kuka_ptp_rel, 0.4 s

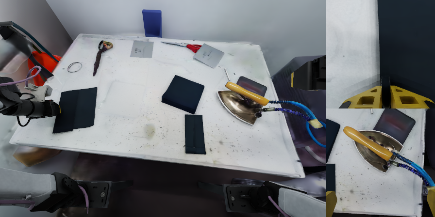R joints -13 77 97 -84 -5 -10, 273 -355 299, 44 -1 -90, -2 -100 1, 94. L joints 37 101 56 -25 10 24, 313 507 27, 39 7 -92, 18 -98 0, 8. Camera 63 12 552, 46 2 -89, 2 -100 -1

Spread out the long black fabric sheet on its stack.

R: GRIP(94.4)
L: PTP_REL {A1 0.04, A2 -0.04, A3 0.61, A4 -0.64, A5 0.01, A6 0.04}
L: GRIP(33.8)
